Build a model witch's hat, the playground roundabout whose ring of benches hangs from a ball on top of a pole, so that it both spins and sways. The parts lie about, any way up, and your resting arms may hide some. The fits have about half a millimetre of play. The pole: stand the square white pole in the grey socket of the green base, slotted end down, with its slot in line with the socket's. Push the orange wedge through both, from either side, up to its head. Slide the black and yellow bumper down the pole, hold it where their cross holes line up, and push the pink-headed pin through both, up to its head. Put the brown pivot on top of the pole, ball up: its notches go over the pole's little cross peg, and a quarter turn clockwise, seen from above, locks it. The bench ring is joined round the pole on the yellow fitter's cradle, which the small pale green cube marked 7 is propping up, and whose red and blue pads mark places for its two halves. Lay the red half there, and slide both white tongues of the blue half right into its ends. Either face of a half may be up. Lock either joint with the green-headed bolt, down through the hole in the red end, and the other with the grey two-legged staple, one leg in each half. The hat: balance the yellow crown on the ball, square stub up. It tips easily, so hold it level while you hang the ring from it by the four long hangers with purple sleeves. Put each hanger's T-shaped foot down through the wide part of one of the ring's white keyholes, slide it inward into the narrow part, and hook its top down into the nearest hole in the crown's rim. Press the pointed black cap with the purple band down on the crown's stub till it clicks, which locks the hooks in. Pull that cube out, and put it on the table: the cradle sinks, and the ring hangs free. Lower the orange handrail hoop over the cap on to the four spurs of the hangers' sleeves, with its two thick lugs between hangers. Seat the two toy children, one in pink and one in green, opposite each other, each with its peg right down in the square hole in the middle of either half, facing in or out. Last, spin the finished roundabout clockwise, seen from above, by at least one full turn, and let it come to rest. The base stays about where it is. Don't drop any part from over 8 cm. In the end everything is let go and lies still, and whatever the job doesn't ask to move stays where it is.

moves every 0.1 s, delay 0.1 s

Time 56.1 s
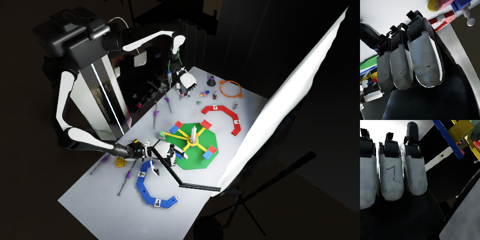C556 R495733346568570521428569502095 L506749471463577448582501443017

L505500498
L505500498
L505500498
L505500498
L505500498
L505500498
L505500498
R487495503496497503500 L505500498
R475489507492493505500 L505500498
R466486508491492507500 L505500498
R463485505491493507500 L505500498
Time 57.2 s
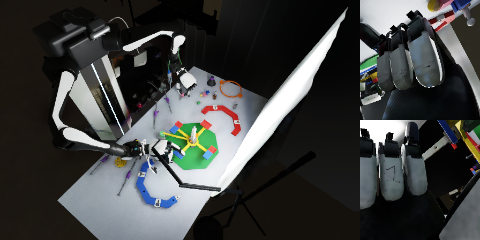C556 R490731350564574522426566493095 L506749471463577448582501443017

R465487505491494507500 L505500498
R464493506490495507500 L505500498
R462499507489494508500 L505500498
R465503508491495508500 L505500498
